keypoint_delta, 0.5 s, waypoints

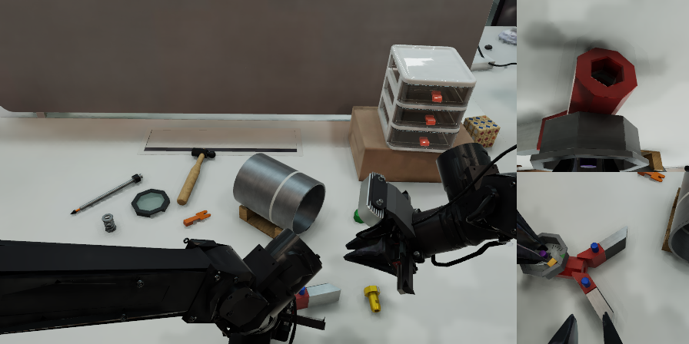R 139 476 398, -77 60 22, 27 0 96, 18. L 11 549 348, 13 86 49, -97 0 26, 17. Camera 606, 0 63 77, 100 0 0

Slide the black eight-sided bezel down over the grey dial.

R500500500501500504499500496 L498482496505500501497499503
